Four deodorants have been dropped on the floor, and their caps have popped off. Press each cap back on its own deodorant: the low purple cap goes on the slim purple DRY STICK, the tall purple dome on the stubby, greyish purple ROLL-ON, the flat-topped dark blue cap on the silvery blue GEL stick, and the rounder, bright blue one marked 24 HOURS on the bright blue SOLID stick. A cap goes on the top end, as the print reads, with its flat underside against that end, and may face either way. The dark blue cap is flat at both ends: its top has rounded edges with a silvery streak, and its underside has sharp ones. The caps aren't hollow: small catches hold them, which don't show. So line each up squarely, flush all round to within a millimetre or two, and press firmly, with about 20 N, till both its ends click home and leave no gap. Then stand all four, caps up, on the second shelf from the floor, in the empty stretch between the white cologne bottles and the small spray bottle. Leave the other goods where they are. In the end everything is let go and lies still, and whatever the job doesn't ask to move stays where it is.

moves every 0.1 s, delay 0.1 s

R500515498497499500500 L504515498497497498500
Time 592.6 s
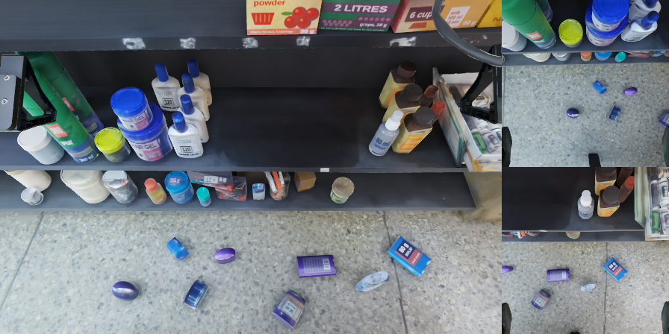C557 R567562310500588548600499501098 L431562306502590544600498501098

R501530496495498499500 L507529496495493497500
R501539495493497499500 L509539494493490496500
R501537495496497498500 L510536495496488496500
R502532497498497496500 L509532497498486497500
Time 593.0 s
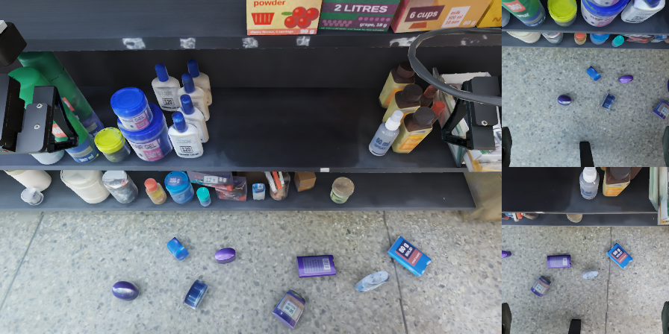C557 R567573308498593538600501503098 L433574304504594534600494506098

R503531497499497496500 L508531498498486497500
R504532498498496496500 L508533499498485497500
R504534498498496496500 L507535499497485497500
R504534498498496496500 L508535498497485497500
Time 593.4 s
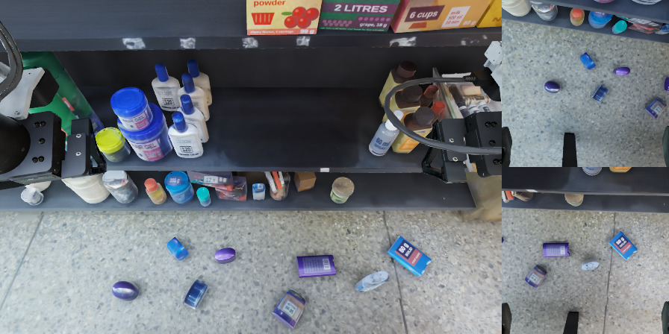C557 R567587306498595531600500506098 L437587301505596527598490517098

R504534497498496496495 L508534499497485497500
R505534498498496496495 L508535499497485497500
R505534498497496496500 L508535499497486497500
R504536499496496496500 L509538499496486497495
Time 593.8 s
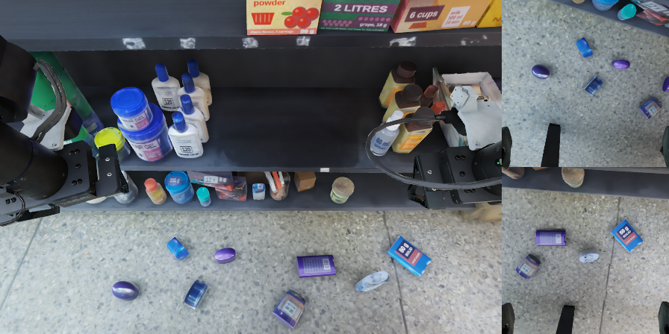C557 R567600303498597524600500509094 L441600299506598520595488530098

R504538499495496496500 L509539499496486497495
R505542498494497496500 L510541499495486496500
R504544497493496497500 L510542499494486496500
R504543498494496497500 L511542500494486495500
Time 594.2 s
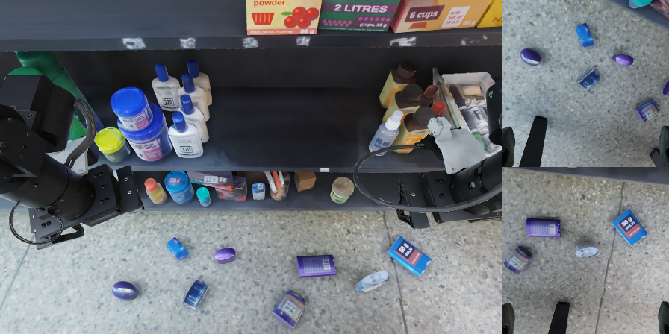C557 R568613301500599517599498512094 L444613296507599513590488542094

R503542499494496497500 L512542499494486495500
R503543498494496496500 L514543498494486495500
R503543497493496496500 L515542498494486494500
R503543497493495497500 L516542498494486494500
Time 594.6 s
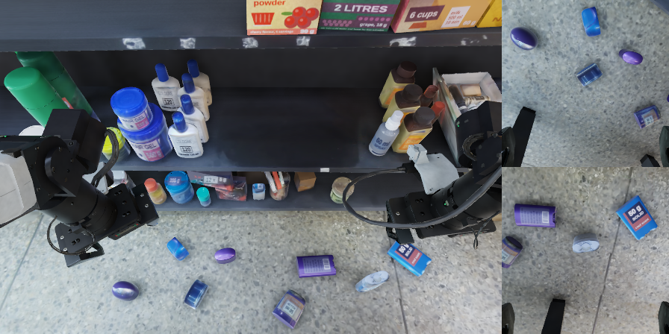C557 R569627299501600508599498515094 L446627294509599506584489554094

R503543497493495497495 L516542497494486493500
R503544496493495497495 L516543497493486493500
R502544495493495497500 L516542496493487493500
R502544494493495497500 L516542496493487493495
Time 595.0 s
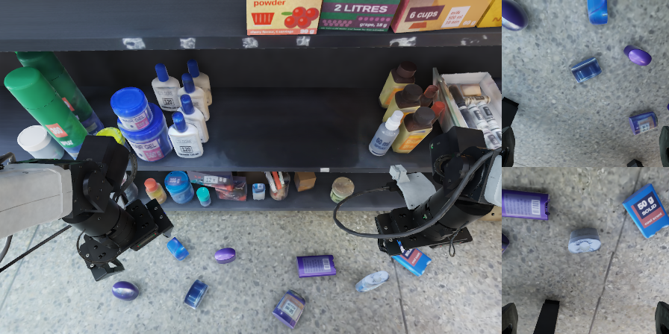C557 R570641298502600501598498518090 L450641293513599499576490565094

R502544494493495497500 L517542495493487493495
R502543494493495497500 L517542495493487493500
R502544494492495497500 L517543494493487493500
R502544493492495497500 L517543493493486493500
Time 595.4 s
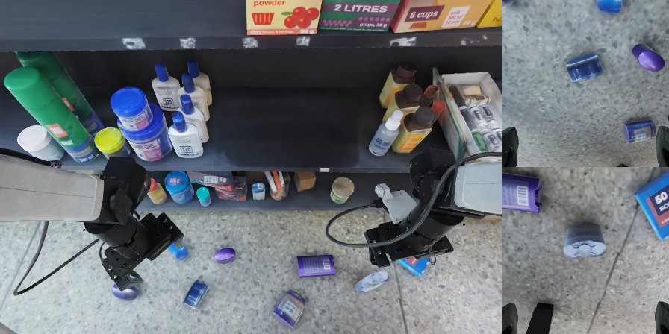C557 R570656296503600493598498521090 L454655291519598493567493574089

R502544492492495497500 L517541493493487493500
R502543493493496497500 L517540493493487493500
R502542495495496497500 L517539493493487493500
R503538498496496497500 L516536494493488494500
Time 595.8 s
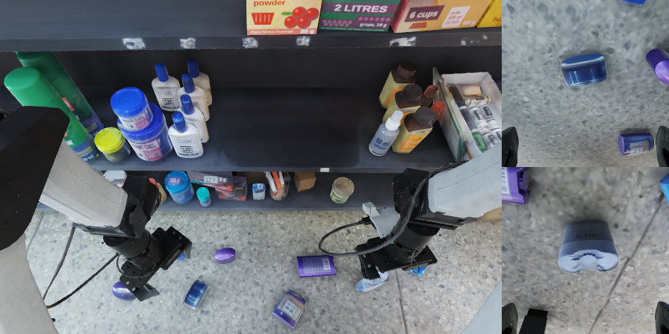C557 R570670292505599484597499524090 L457669288525596488558496582089

R503526503498497497500 L514525497495490495500
R503513506500497497500 L513520501497493496500
R502504505500497498500 L511518502498494496500
R501501501499498499500 L510519498497495496500
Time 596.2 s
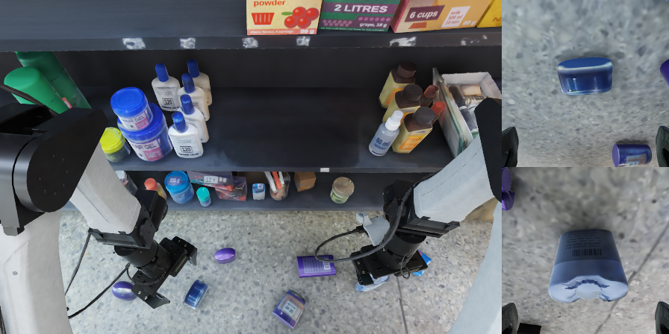C557 R571678292506598483597498525090 L460678287529595486551497586089

R501501498497498499500 L509517494496496497500
R501501497497498499500 L508513494496497497500
R500501496497498499500 L508511496496497497500
R500501495496499499500 L507510495496497498500
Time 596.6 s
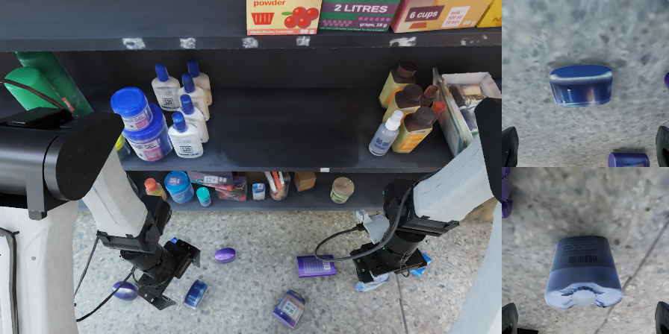C557 R571679294507599485597497526090 L461683287531594486548497588089

R499501493496499500500 L507510493495498498500
R499500494496499500500 L507510491495498498500
R499499493497500500500 L506509491495498498500
R499499494 L505506491495498498500
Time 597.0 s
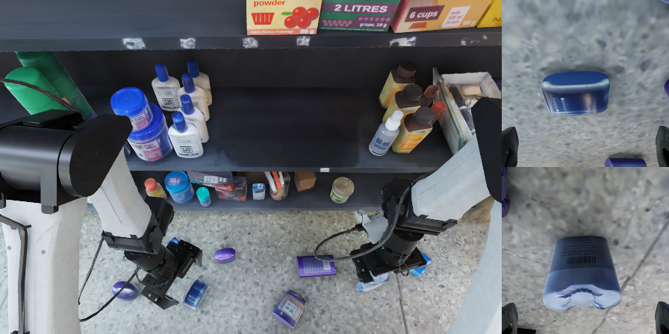C557 R571679293508598483596497527090 L462686288532594487547497588089

R499500496 L505503491495499498500
R499500497 L505502492496499498500
R500500498 L504502491496499498500
L504502490495499499500
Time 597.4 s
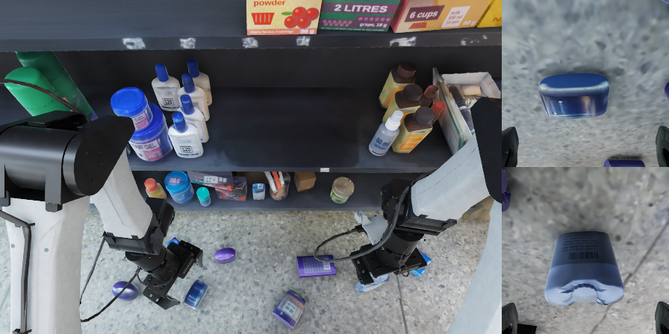C557 R571679292508598482596497527090 L463686288532594487546496589089

L504502489495499499500
L503501490495499499500
L502500492496499499500
L500499495497500500500
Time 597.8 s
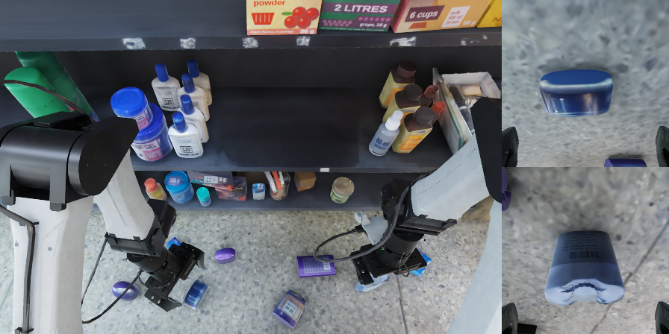C557 R571679292508598482596497527090 L464687287533593486546497589089

L499499495
L499500495
L499500495
L499500496
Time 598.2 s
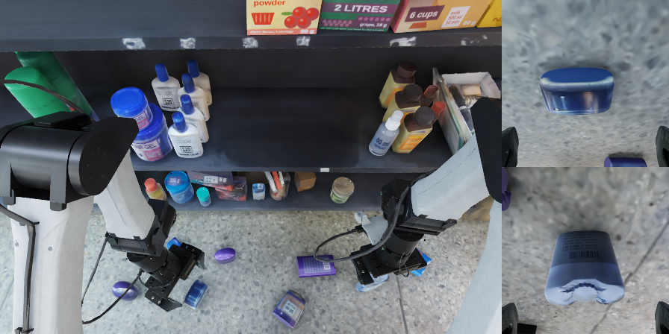C557 R571679292508598482596497527090 L464687287534593485545498589089

L499500498
hold
hold
hold
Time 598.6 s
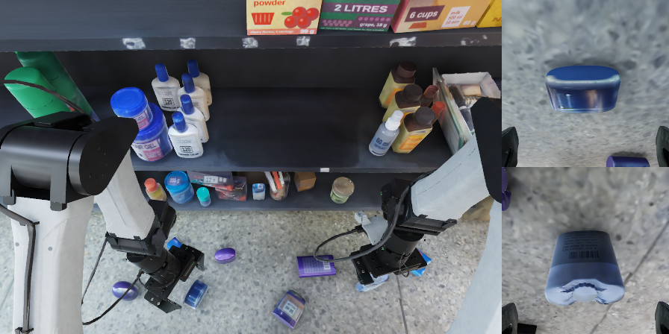C557 R571679292508598482596497527090 L464687286534593483545500589089

hold
R500512498500499501500 L502515499
R499524497 L504530497
R499525498 L504530498501499500500
R500527504502498500500 L505527504504498500500
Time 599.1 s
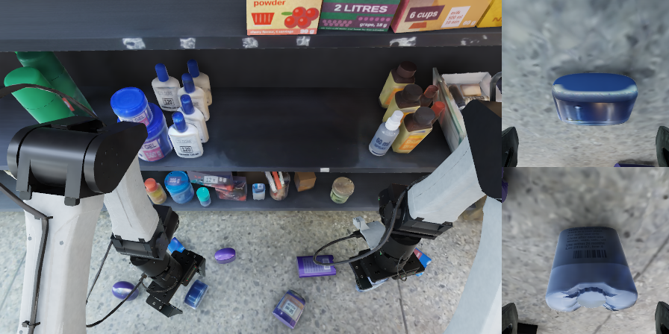C557 R570683289507597478596499528090 L464692282533592479546504589089

R502527512505498500500 L507523513507498499500
R503528514506498500500 L507517517508498499500
R504526516506498500500 L505510514507499499500
R504516519507499500500 L503503514506498499500
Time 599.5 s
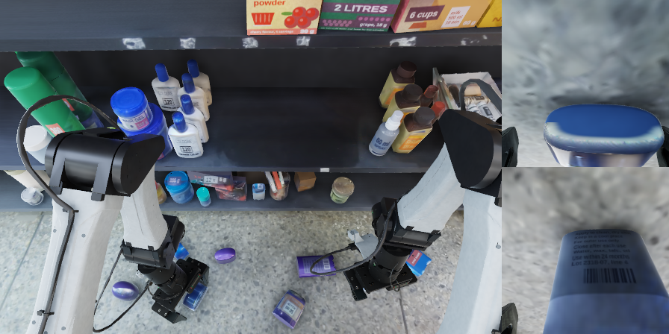C557 R570691285507596474596501528090 L465699282532592479546504589089

R504508521507499500500 L502501512505498499500
R504503519507499500500 L502501510505499499500
R503502516506499500500 L502501510505499499500
R503502514505499500500 L502501508504499499500
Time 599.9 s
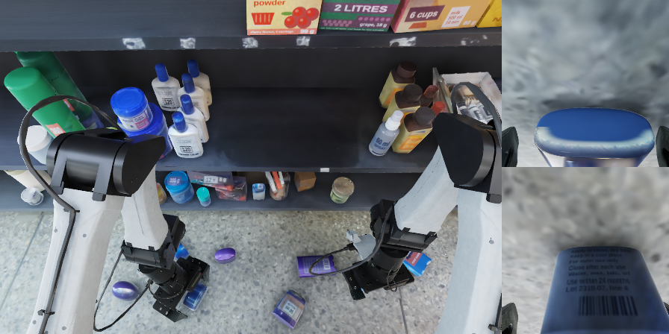C557 R570694287507597476596500529090 L465699283533593481546502589089

R502502513505500500500 L501500506
R502501512504500500500 L501500503501499499460
R501501509503500500500 L500500501500500500460
R500500505 L500499500500500500460
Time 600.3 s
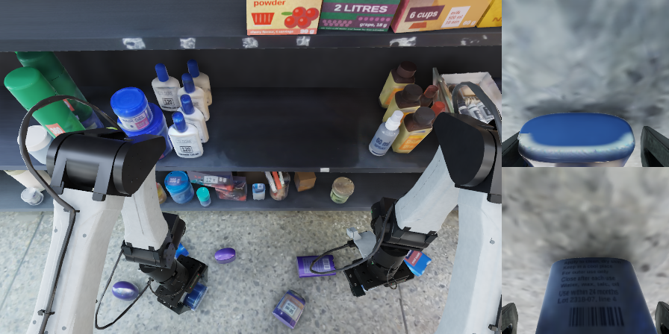C557 R571694289508598480596499529090 L466700285533593484545499589064

L500499499500500500460
L500499499500500500460
L500500501500500500460
R500500499500500500460
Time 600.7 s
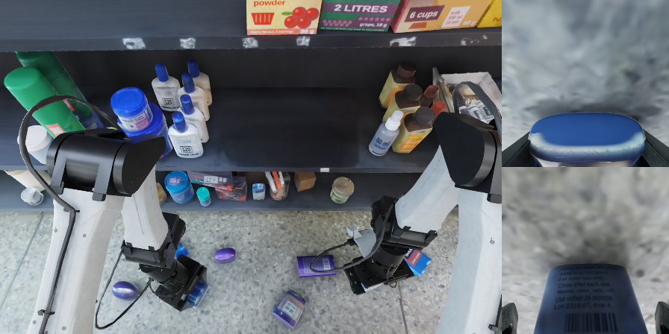C557 R571694290508598481596498529090 L466700285533593484545499589058

R500500499500500500460
R500500499500500500460
R499500499500500500460
R500500498499500500460
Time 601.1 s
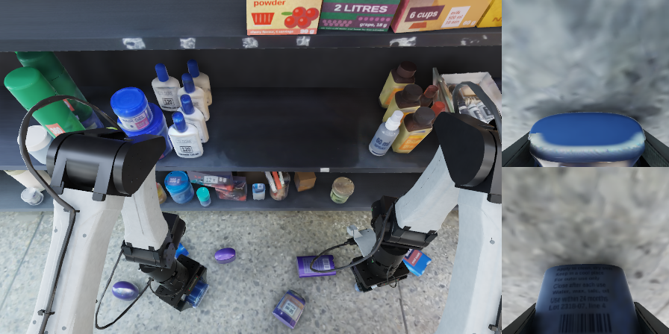C557 R571694291508598481596498529057 L466700285533593484545499589058

R500500498499500500460
R499500498 L501485499499500499490
R500500498 L502470498499500497490
R497484497500499501490 L505459498497500492490
R493468496501498501490 L509455498495501488490
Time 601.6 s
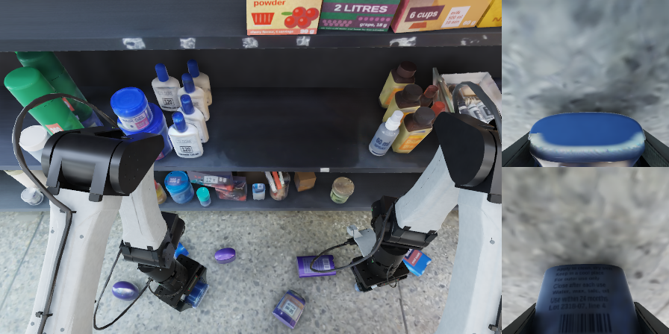C557 R571694291508598481596498529057 L466696285535592484545499589058

R484458495503495502490 L511461497492501485490
R476453496505492504490 L511466490490501483490
R473462497505491505490 L510471486489502484490
R468467493505490506490 L511471490491502483490
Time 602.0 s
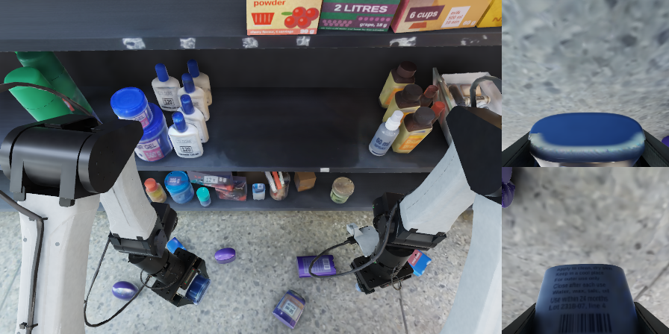C557 R568684289508599485594497534057 L469687284546586480544498590058

R466469491505489506490 L513470495492502483490
R462467491507488507490 L513468497493501482490
R472475495505492506490 L510474498495501486490
R472476496506494506490 L509473497495501486490
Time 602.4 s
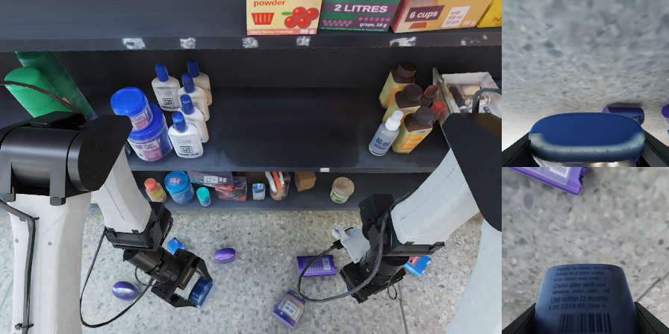C557 R558675286505599491588499547057 L472681283558577473544498590058

R470474494506493506490 L510471497494501485490
R463469490507491507490 L511469498493501483490
R471476494505494507490 L509474499495500487490
R472476494505495507490 L509473496494500486490
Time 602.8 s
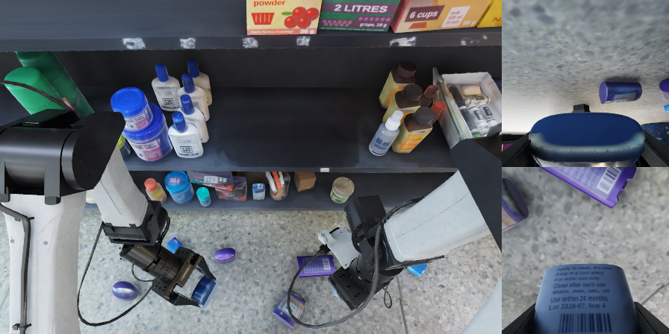C557 R550668284502600499582499557057 L474676283567568470544496590058

R471476490504495507490 L510471492492500485490
R464470486506492507490 L511468494491500483490
R472477491504495506490 L508474495493500487490
R473477491504496506490 L508474492492500486490
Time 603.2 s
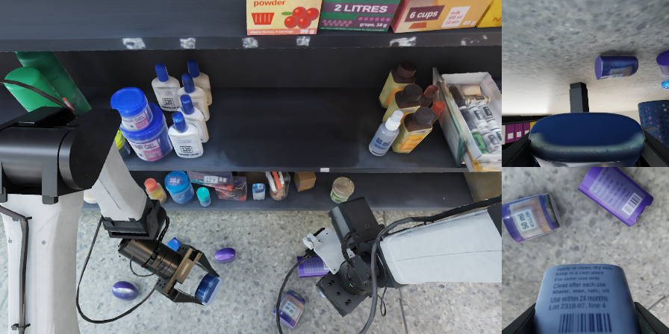C557 R541660282497600506576499565057 L477671283574558467544493589058

R472476488503495506490 L509473489490500485490
R465470487505492507490 L510470490489499483490
R473476491504495506490 L508476490490499486490
R474477490504496506490 L508474489489499486490
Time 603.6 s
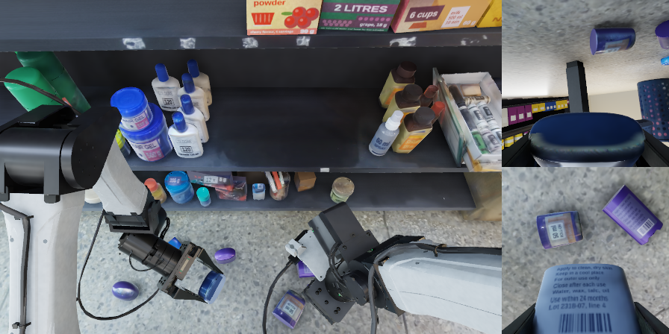C557 R533653280491599511569498572057 L479666283580548465545491589058

R472476489504495506490 L508473489488499486490
R464468490507492508490 L510470490488498484490
R472473497506496507490 L508474490489498487490
R471472499506496507490 L508473489489498489490
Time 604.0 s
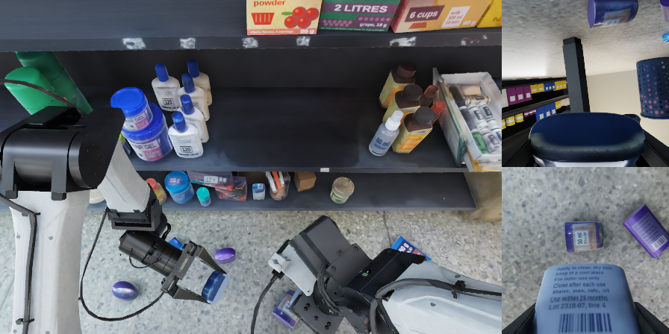C557 R525648275486598512561499579057 L481662281585536462544490589058

R467468500508495507490 L510471489490499491490
R459462499510492509490 L511469490491499491490
R467466504509496509490 L510474491492499493490
R468467505509497508490 L511471491493499495490
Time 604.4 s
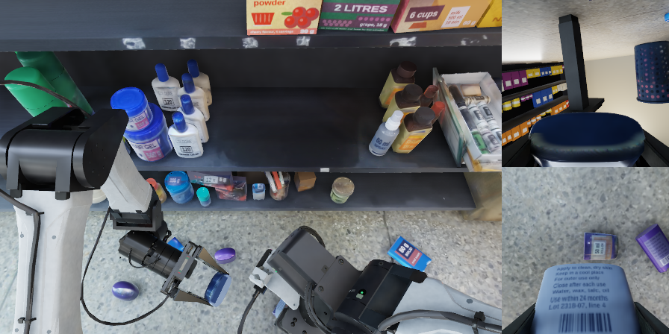C557 R517642271481597513553499585057 L483657280588528462543490590058

R467466503510496508490 L512468490494499497490
R460461500511493509490 L514465490495499498490
R467465504510496510490 L511470494496499498490
R467472508509498510490 L507479499497498499490
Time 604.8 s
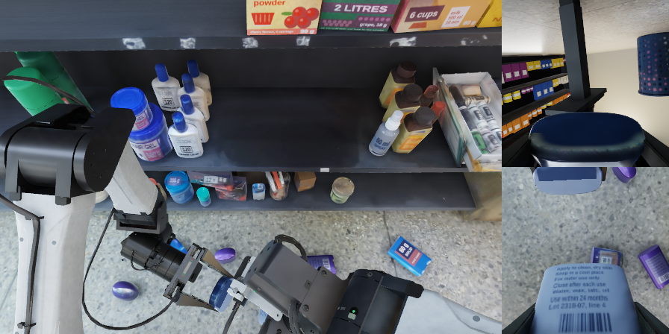C557 R510636268477596516545496589057 L486651277588525460543491590058

R469480509508499509490 L503487501496498499490
R467482509508498508490 L502489501497498499490
R468487512507499509490 L502489501
R470490516507501510490 L502489500497499499490
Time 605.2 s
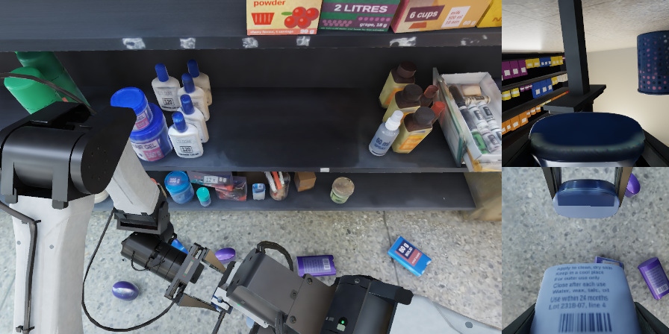C557 R506634267476596517541494591057 L487650276588524460543492590058

R471491517507502510490 L502490501
R472491516507502510490 L501492499
R473491515507502510490 L501494497
R474490515507502510490 L500497498
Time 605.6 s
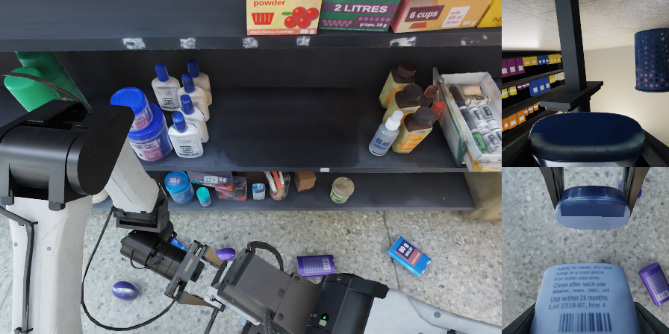C557 R504637269476595517540494591057 L488648277589523461542492591058

R474491514506502510490 L500498499
R476491513506501509490
R478489512506501509490
R479487511506501509490
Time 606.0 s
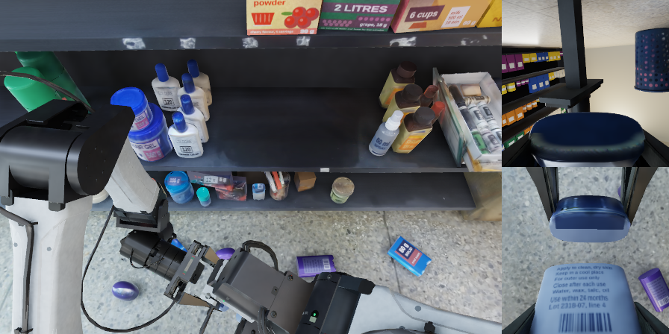C557 R502638270475595518540493591057 L488647276589522460542495591058

R480486511506501509490
R481487510505501508490
R482487510505502508490
R483488509505501507490
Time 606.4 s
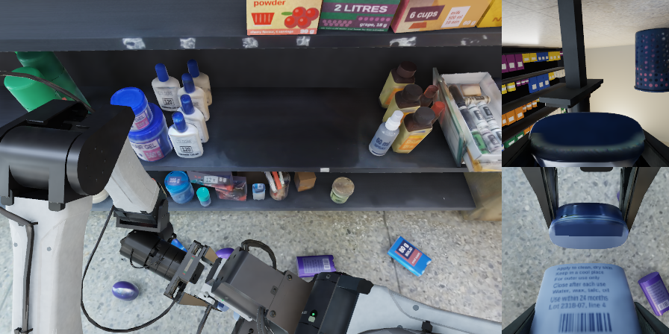C557 R501638270473594519541493591057 L488647276589522460542495591058

R486489508504501506490
R489491506503501505490
R494495503501501503490
R498497501
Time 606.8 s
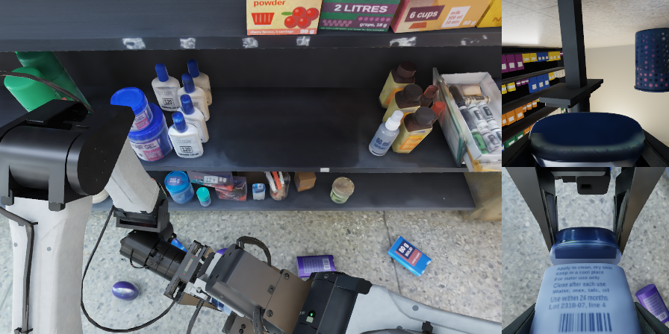C557 R497636272468592523542492591057 L488647276589522460542495591058

hold
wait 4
R500501500 L500499499501500501490
R500503501498500498490 L501498499
R499504501 L501497498
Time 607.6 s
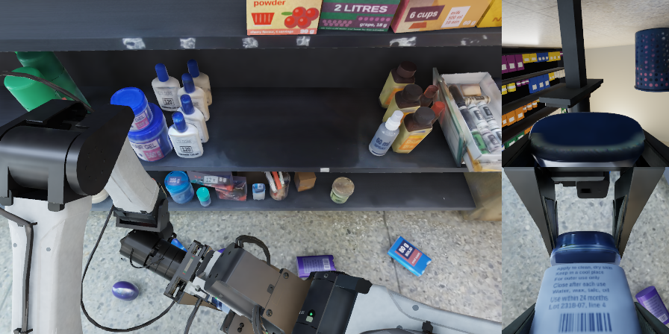C557 R496635273468592523542492590057 L488646277589523461542494591058

R499506501 L502499498
R502509499498500497490 L502500498
R501509500 L502501498
R500507500 L502501498
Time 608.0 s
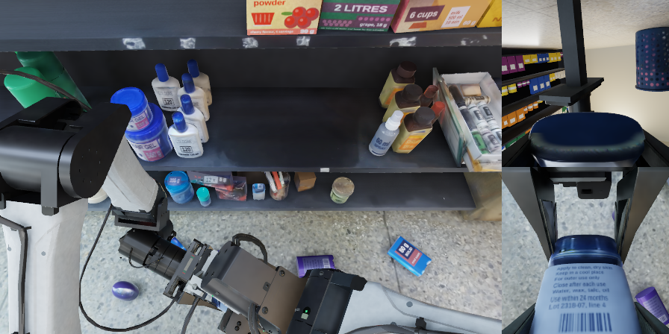C557 R496635273468592523542492590057 L488645276589523460542493590058

R499507501 L502500498
R498506501500499499490 L503499499498500501490
R498506502501497499490 L503498499497501501490
R498506502 L503496498495500501490
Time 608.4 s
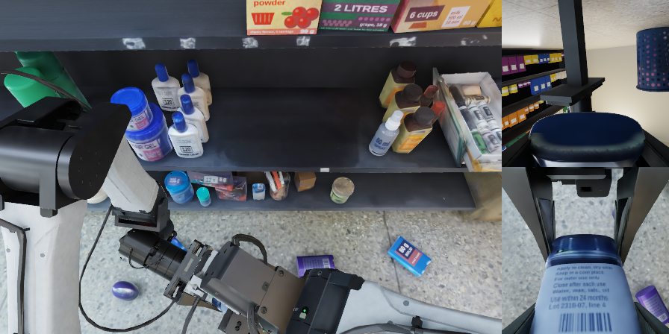C557 R496636273469592522542492590057 L488644276589523460543493590058

R497506502 L504494498494500500490
R497506502499501501490 L505492498494495498490
R496506502498504502490 L505490498495492497490
R494506503498503503490 L508482498490489495490
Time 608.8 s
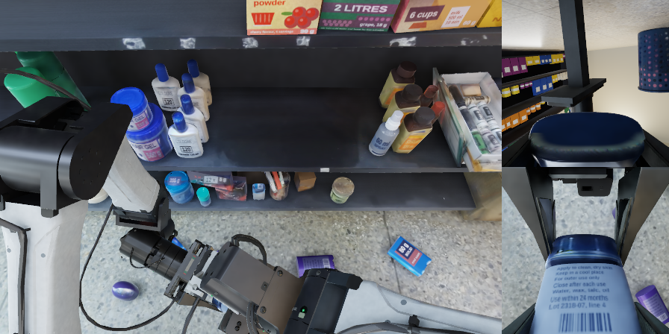C557 R496636273470593522542492590057 L488645276588524460543492590058

R493507504499503504490 L511473500486488493490
R490508505500500504490 L515463501479487492490
R487510505501498504490 L518453502473485490490
R487509504502496504490 L518453502473487491490
